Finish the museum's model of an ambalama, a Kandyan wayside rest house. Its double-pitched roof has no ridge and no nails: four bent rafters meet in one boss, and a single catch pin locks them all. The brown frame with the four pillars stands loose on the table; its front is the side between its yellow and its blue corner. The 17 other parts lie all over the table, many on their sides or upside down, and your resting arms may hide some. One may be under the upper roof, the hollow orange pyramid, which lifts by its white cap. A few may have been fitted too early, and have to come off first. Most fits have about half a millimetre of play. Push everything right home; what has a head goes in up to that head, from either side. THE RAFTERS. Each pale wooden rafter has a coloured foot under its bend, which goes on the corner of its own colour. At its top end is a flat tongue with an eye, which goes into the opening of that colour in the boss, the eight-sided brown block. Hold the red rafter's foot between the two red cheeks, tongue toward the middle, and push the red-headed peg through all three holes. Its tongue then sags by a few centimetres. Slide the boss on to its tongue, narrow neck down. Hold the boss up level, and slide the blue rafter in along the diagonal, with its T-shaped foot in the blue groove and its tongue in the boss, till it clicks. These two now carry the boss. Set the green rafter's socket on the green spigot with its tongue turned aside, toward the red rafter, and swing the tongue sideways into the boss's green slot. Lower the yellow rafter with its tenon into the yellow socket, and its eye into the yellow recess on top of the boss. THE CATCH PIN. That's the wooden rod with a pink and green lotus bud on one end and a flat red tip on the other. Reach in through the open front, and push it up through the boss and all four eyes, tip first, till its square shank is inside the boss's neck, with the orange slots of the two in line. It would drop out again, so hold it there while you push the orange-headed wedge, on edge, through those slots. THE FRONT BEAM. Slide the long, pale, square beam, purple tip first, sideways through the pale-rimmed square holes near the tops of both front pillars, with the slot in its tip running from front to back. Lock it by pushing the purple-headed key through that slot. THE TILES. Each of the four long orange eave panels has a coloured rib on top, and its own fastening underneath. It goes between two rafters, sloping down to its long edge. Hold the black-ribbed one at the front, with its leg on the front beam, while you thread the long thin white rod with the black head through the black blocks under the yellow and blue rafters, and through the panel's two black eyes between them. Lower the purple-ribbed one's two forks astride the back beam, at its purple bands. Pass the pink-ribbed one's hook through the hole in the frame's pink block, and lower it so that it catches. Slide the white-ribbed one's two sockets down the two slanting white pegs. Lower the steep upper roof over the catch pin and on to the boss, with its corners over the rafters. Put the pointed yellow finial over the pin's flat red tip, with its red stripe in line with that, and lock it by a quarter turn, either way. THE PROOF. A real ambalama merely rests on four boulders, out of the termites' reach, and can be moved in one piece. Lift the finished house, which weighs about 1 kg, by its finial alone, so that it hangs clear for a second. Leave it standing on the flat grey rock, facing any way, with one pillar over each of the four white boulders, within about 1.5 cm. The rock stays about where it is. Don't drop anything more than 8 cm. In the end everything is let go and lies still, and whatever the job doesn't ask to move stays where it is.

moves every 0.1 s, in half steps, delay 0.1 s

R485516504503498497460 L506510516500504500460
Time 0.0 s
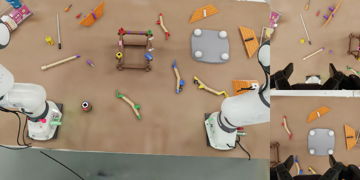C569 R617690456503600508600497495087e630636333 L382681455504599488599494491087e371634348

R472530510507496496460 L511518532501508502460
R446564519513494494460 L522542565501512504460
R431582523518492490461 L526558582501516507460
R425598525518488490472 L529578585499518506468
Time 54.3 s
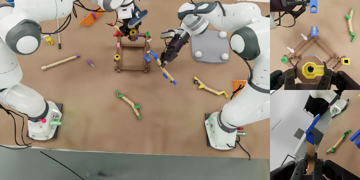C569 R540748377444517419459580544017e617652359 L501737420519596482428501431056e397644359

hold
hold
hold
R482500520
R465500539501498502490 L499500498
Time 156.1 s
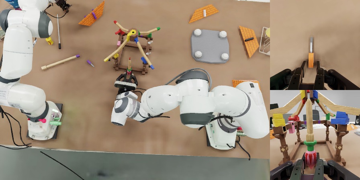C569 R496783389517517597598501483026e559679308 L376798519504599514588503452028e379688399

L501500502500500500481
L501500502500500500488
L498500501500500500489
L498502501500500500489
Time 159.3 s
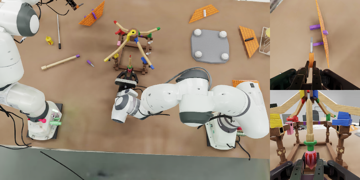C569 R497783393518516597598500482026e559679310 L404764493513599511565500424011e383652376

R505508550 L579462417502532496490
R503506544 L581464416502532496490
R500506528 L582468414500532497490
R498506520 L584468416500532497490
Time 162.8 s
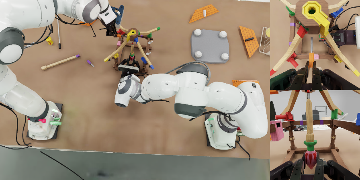C569 R500786417517516597598501482026e558683318 L476746426526596496483500401011e387635345

R501504517
R500502516
R500502516
R499502511
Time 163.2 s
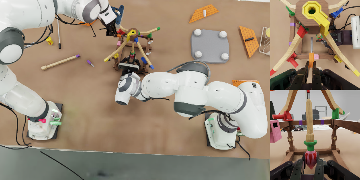C569 R501786420517516597598501482026e558684319 L476746426526596496483500401011e387635345

R499502506
hold
hold
hold
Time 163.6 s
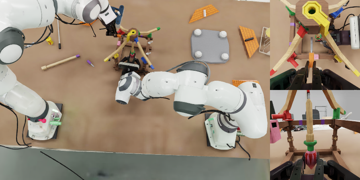C569 R501786421517516597598501483026e558684320 L476746426526596496483500401011e387635345

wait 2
R501502502499500498490
R504504502
R503496503503500497490
R501490504
R500488503
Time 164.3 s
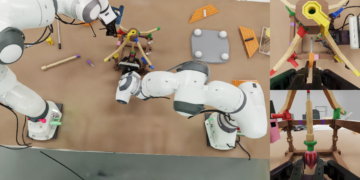C569 R501786421517515597599500483026e558684320 L476746426526596496483500401011e387635345

R501488504504500499490
R501486504
R501490502504500499490
R501488504504500499490
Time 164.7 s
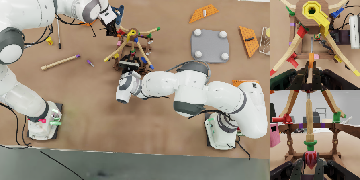C569 R501784423517513598599499483026e558684320 L476746426526596496483500401011e387635345

R502486506507500499490
R501490504
R500490503504500499490
R499486506506500498490
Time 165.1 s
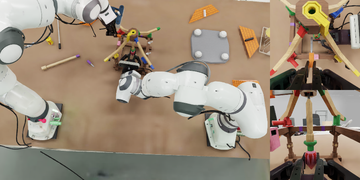C569 R501782424517509598599500483026e558684319 L476746426526596496483500401011e387635345

R501488507
R501492504504500499490
R499488506506500501490
R501488504
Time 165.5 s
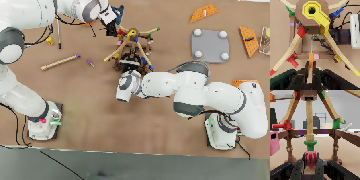C569 R502779425517506598599500483026e557684319 L476746426526596496483500401011e387635345

R501490504504500499490
R501488504506500498490
R500488503
R498490504504500499490
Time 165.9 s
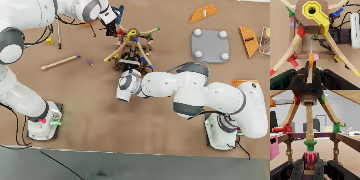C569 R502777426517503599599500483026e557684319 L476746426526596496483500401011e387635345

R499488506504500499490
R501488504
R501494502
Re498504491
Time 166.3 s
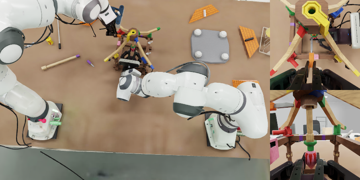C569 R502775427517501599599500483026e557684319 L476746426526596496483500401011e387635345

Re496506493
hold
hold
hold
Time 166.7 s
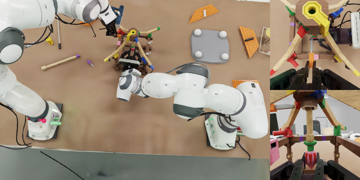C569 R502775427517501599599500483026e557684318 L476746426526596496483500401011e387635345

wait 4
R499498498
R499492498
R500488497
R502486499
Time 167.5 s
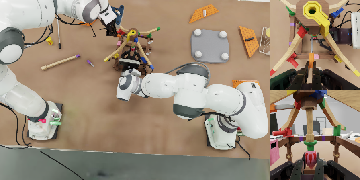C569 R502774427517501599599499483026e557684317 L476746426526596496483500401011e387635345

R502486499
R502484499
R502486499
R502484499
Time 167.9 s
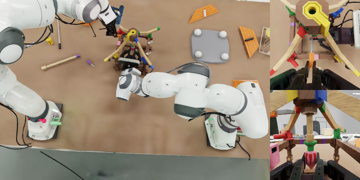C569 R502772427517501599599500483026e558682317 L476746426526596496483500401011e387635345

R502486499
R502486499
R502486499
R502484499
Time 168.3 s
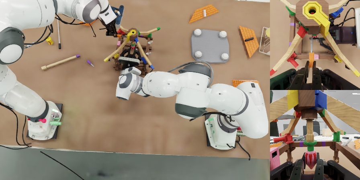C569 R502770427517501598598500483026e558681317 L476746426526596496483500401011e387635345

R500486500
R500486500
R500486500
R502486499
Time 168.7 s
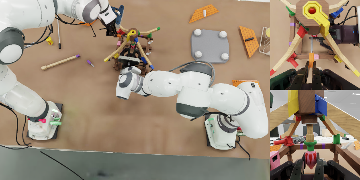C569 R502767427517501598598500483026e559679317 L476746426526596496483500401011e387635345

R502484499
R502484499
R500486500
R500486500
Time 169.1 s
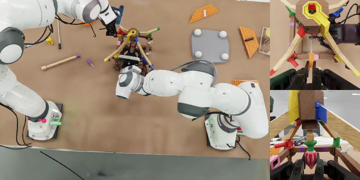C569 R502764427517501598598500483026e560677316 L476746426526596496483500401011e387635345

R500486500
R502486499
R502484499
R500484500
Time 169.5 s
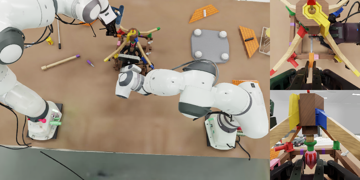C569 R502762427517501598598500483026e561675316 L476746426526596496483500401011e387635345

R500486500
R502486499
R502484499
R500484500
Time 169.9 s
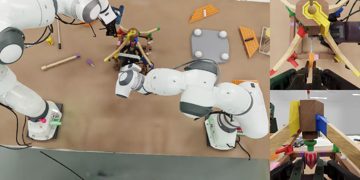C569 R502759427517501598598500483026e562674316 L476746426526596496483500401011e387635345

R500492500
hold
hold
hold
hold
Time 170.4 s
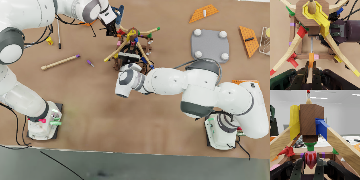C569 R502758427517501598599499483026e562673316 L476746426526596496483500401011e387635345

hold
L504500499
L509498495501498502490
L512496493
L514496491503498503490
L506498495
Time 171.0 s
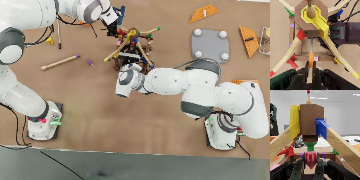C569 R502758427517501599599499483026e563672316 L478745425526597496484501401011e387635345

hold
hold
hold
L499498498
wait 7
R500500503503500500490 L499498498
R498500504
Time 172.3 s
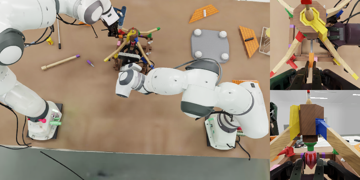C569 R502758427517501599599499483026e563672316 L478745424525597497484501401011e388635344

L506498498
L513500497
L514500499
L513502500
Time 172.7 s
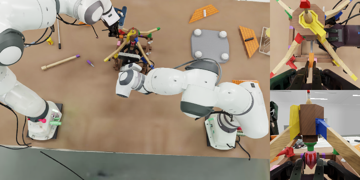C569 R502758427517500599599500483026e562673316 L479745424525597497485501401011e388635344

L514502501
L516500500
L522500498
R496500498 L525500495
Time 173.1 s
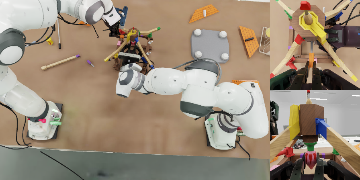C569 R502758427517499598598500483026e562673316 L480745424524597497485501401011e388635345

R494500499 L526500497
R500500500500500500490 L500500500500500500490
R500500500 L500500500
hold
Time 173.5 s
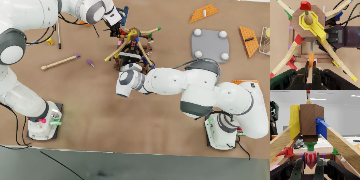C569 R503758427518499598598500482026e562673316 L481745424524597497485501401011e389635345

hold
hold
L498500504500502500490
R503502500 L494500508500504500490
L492500509
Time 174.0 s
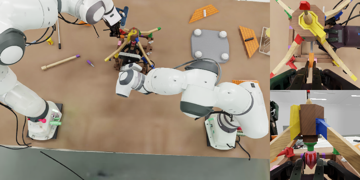C569 R503758427518499598598500482026e562673316 L480745424524597497484501401011e388635345

L495500504
hold
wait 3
R501502502 L500502500499502498490
R503502503 L501502502497502497490
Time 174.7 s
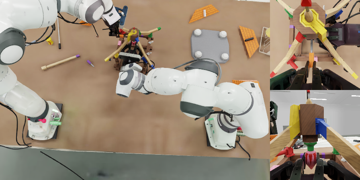C569 R503758427518499598598500482026e562673316 L479744425524597497483501401011e388635345

L506502501
L510500500
L513500497
L512500498
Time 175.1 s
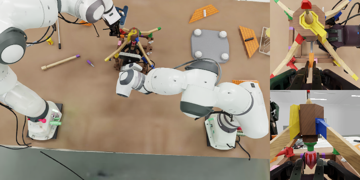C569 R503758428518499598598500482026e562673316 L481745425525597496482500402011e389636346

L514500499
L515500496
L519500495
R496502498 L523500494
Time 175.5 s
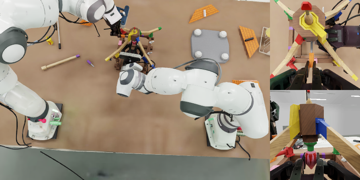C569 R504758428518499598598500482026e562673316 L482745425525597496482500402011e389636346

R496502498 L525500492
R492502496 L528500490
R500500500500500500490 L500500500500500500490
L500500500
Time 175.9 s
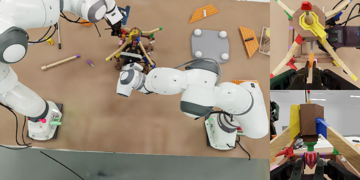C569 R505758428519499598598500481026e562673316 L483745425524597496482500402011e390636347

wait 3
R498500501 L496502501
L490502503
L490502503
L494500502
hold
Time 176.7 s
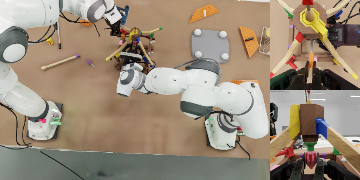C569 R505758428519499598598500481026e562673316 L481745426524597496482500402011e389636347

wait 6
R497500500497498500490 L498500501
R497500500 L504500499
R500500500 L512498498
R504498499 L512498498
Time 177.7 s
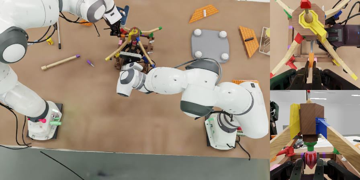C569 R504758428518500598598500482026e562673316 L482745425524597496482500402011e389636347

L513500500
L519500498
L519500498
R497498497 L523500497
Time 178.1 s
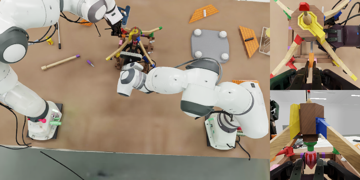C569 R505758429518500598598500482026e563672317 L483745425524597496482501402011e390636347

R495498497 L525500495
R495498497 L527500496
R500500500 L500500500
R500500500500500500490 L500500500500500500490
